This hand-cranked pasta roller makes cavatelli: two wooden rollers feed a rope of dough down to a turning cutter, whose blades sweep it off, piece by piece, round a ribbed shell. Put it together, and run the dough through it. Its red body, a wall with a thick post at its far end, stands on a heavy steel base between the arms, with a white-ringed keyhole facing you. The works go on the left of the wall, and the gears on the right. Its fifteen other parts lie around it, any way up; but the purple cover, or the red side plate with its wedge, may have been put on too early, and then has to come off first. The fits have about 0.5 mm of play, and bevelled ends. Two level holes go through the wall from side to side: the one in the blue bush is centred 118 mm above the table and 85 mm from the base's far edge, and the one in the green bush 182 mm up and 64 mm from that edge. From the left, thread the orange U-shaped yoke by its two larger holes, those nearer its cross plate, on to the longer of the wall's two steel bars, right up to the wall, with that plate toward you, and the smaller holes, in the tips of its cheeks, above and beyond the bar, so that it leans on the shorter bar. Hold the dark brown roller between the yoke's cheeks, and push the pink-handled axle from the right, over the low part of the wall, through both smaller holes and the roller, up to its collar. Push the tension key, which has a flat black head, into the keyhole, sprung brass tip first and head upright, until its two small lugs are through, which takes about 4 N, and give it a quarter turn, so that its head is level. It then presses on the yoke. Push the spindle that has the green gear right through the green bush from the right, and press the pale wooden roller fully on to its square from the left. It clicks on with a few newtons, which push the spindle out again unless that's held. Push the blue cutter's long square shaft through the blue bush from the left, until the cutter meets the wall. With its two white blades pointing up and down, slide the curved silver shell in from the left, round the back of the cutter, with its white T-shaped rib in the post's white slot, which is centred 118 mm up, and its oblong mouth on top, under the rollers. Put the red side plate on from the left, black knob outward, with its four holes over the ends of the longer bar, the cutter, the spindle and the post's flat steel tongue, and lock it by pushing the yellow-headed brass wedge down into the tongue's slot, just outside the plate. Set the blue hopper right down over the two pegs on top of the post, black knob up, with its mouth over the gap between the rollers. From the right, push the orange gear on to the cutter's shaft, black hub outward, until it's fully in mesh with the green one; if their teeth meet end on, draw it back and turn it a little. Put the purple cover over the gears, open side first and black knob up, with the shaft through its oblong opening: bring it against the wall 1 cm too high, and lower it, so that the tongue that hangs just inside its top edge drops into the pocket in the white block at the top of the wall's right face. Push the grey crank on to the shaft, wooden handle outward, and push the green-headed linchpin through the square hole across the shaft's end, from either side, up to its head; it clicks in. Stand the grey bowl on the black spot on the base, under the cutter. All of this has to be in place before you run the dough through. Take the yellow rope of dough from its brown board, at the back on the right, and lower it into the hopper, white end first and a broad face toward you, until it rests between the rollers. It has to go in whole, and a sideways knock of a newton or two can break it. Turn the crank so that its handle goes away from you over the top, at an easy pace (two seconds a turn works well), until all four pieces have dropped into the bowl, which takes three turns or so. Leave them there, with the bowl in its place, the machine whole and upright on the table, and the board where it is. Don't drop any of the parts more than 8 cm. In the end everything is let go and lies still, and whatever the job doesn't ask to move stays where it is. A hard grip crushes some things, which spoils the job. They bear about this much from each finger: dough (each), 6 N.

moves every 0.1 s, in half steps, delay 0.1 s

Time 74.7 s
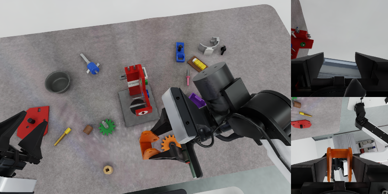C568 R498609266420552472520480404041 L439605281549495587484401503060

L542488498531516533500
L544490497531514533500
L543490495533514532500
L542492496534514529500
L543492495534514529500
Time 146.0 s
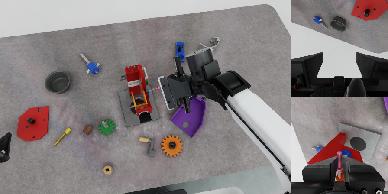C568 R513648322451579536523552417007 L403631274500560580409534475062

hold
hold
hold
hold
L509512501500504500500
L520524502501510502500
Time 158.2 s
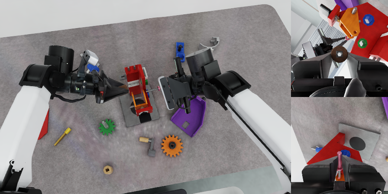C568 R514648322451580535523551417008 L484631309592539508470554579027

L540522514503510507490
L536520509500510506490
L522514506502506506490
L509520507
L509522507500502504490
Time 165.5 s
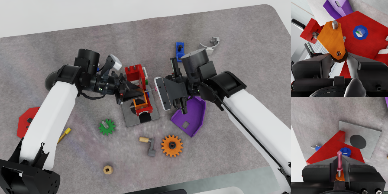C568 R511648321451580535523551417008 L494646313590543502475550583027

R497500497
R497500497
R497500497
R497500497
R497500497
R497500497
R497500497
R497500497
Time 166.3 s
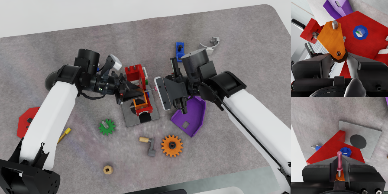C568 R511648321451580535522551417007 L494646313590543502475550583027

R494500496
R492500497
R490500496
R487500495
R484500494500500500493
R482500494
R482500494
R482500494
R485500495
R488500496
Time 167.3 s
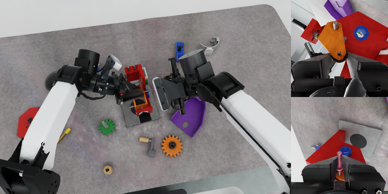C568 R509648321451579536522551417008 L495646313590543501475551583027

hold
hold
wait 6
R497500499
R490500498
R490500498
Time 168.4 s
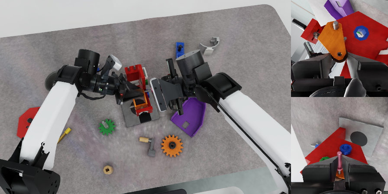C568 R508648320450579535522551417007 L495646313590543501475551583027

R492500497
R492500497
R493500499
R496500500
hold
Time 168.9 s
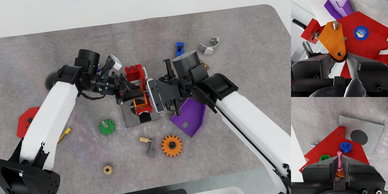C568 R506648320451579535523551417007 L495646313590543501475551583027

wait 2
L499500503503502501514
L499500503503500501506
hold
L496502500
L495500498
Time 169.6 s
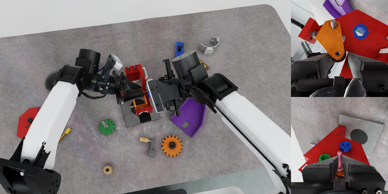C568 R506648319450579535523551417008 L495646314591542501476549584033

L495500498
L495500498
R497504499498502505493 L507500501
R493504499496502512493 L519500505
R490502496498508505493 L519500503
R489498494500514496493 L517500504
R492496497505510485493 L517500504506504498500
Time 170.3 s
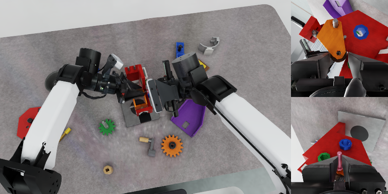C568 R504648319448578535519550416008 L495646314590544502473551582033

R496496500506502482493 L517500504506504498500
R497498503504492488493 L517500504506504498500
R495500504502484495493 L517500504506504498500
R494502502500484504493 L516500502506504498500
R494504500497488514493 L516502502507504497500
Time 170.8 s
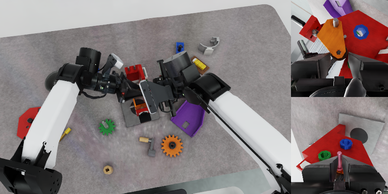C568 R503648319452581534525550417007 L495646314590544501473552581033

R496504500497498514493 L516500502507504497500
R497502497497508514493 L517500504507504497500
R496502495500510504493 L517502504506504498500
R494498496500508496493 L516502502506504498500
R493498499502502490493 L516500502507504497500
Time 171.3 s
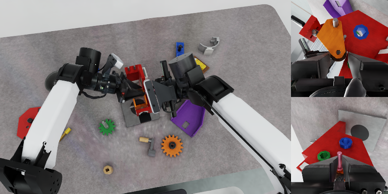C568 R503648319449578535520551416008 L495646314590544502473552581032

R491498499501496493493 L516500502507504497500
R494500500 L516500502507504497500
R493500499503498501493 L516502502506504498500
R497500499 L516500502506504498500
R500500500 L516500502506504498500
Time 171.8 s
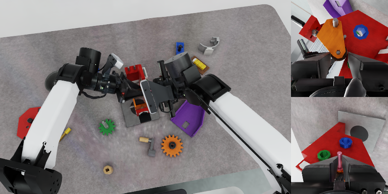C568 R502648318451580535522550416008 L495646314590544502473552581032

L516502502506504498500
L516500502507504497500
L516500502507504497500
L516502502506504498500
L516502502506504498500
L516500502506504498500
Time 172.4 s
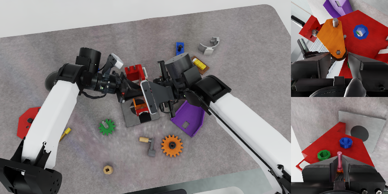C568 R502648318451580536522551417007 L495646314590544502473552581032

L516500502506504498500
L516500502506504498500
L516502502507504497500
L516500502507504497500
L516500502507504497500
L516500502506504498500
L516502502506504498500
L511502500506504498500
R501500502 L506502500506504498500
L504502498506504498500
R501500502498500501518 L506502500505504496500
R503500501498500501518 L506502500
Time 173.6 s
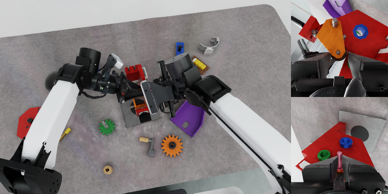C568 R502648318450579535523551417011 L495646314590544502474550582033

R503500503499502498512 L506500500
R509502511505506496500 L506502500
R509502511505506496500 L506502500
R506500508 L506500500
R502498506 L506500500
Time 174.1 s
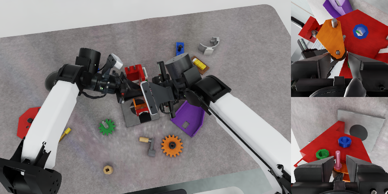C568 R502648318450580534523550417023 L495646314590543502474550583033

R502498504 L506500500
L506500500
L504500500
L504500500
L506500498
L506500498
L504500500
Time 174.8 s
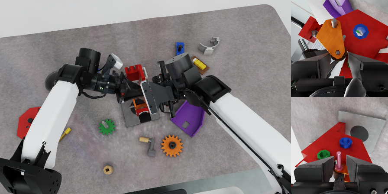C568 R502648318451580535522551417023 L495646314590543502475550583033

L504500500
L506500498
L504500498
L504500500
L506500500
L504500498
R502496499 L502498499
R503494497 L499498498
R508486492 L488494498
R515482489 L478488498
R516480487 L471484499
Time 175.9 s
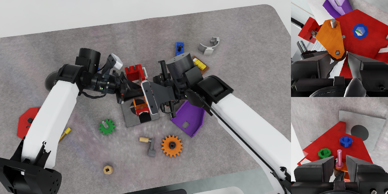C568 R503646318451579536522551417023 L495646314590543501476549584033

R514482488 L471484497
R511486489 L467492499494496502500
R509488490 L469496498494496502500
R507492491 L473496498494496502500
R506492489 L473492498494498502500
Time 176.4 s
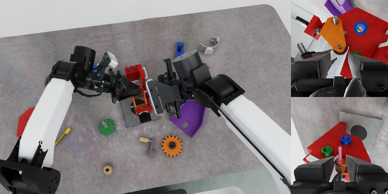C568 R506642316451579536521551417023 L492643314591542500477548585033

R506490489 L471492499494498502500
R505490491 L473496498494496500500
R501494493 L478500498494496500500
R500500494 L484500498494496502500
R500502496 L486498497494496502500
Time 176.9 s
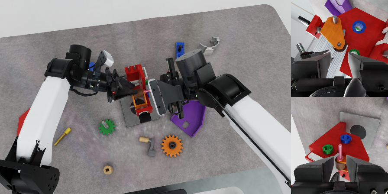C568 R507640315451579536521551417023 L490642314591542500478548585033

R500502496 L486498497494496502500
R500502494 L486498497494496502500
R500500496 L488500498494498502500
L493502499
L496502500
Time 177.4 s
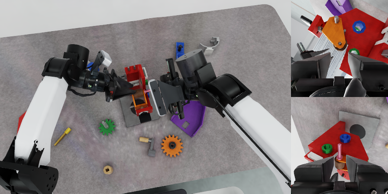C568 R507640315451579536522551417023 L488641313591542501477549584033

L496504502
L497502503
hold
hold
hold
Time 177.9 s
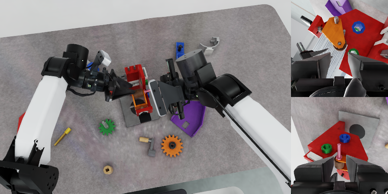C568 R507640315451579535523551417023 L488641314590543500476549584033

hold
R503498497496496502500 L498500494500496504500
R507494495492492501500 L494500490499494509500
R515486485486486504500 L486498482499490518500
R524482475481480506500 L480498474499486524500
R530474464477474512506 L476504469499480529500
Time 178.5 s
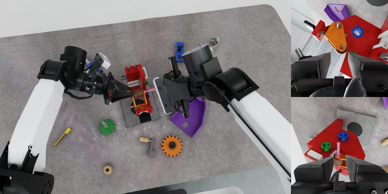C568 R510636313446580526527546415023 L485642310585552504466548581033

R531468455476472516506 L472506468500478532500
R527464445477472518510 L471512471502476532500
R526462442478472520508 L469518472502474532500
R520460438480472524508 L466524475503472529500
R514460436480474526505 L465524478505472528500
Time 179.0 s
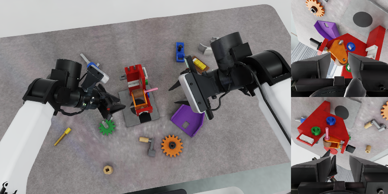C568 R517627302431572501538537415037 L478646301566572519441535573033

R508476458487484516500 L478514490505480517500
R503476460489486515500 L479516491506480515500
R503472460490486517500 L476522488505478517500
R502474462489488515500 L477516492504482516500
R500482474491492510500 L481512495506484510500
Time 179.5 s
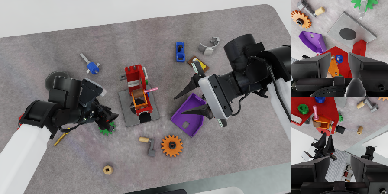C568 R518621294423562487542536417040 L472651297552581529427524565033

R499490483494494507500 L482514494506484508500
R501494487495496504500 L485512495506486508500
R500496489494496502500 L488508498505488507500
R501496491494498502500 L490506498505490507500
R499498492 L496502500503492503500
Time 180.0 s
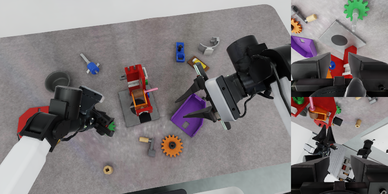C568 R518618291420558483544536417040 L468655295542584535420516558033

R500500494 L496502500503492503500
R500500496 L493504499503492503500
L490504498506492504500
R500500496 L496500500505494502500
R500500496 L500496504
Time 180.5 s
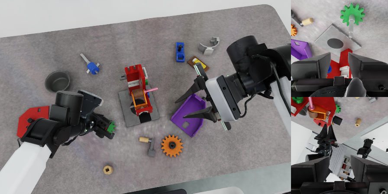C568 R518618291420558482544535417040 L467658294537585538417512554033

L502494504
L502494504
L502494504
L502494504
L501496502
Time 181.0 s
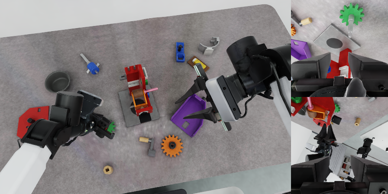C568 R518618291420557482544534417040 L467657294536585538416512553033

hold
hold
hold
hold
L494508496501496502500
L489514494500492506500
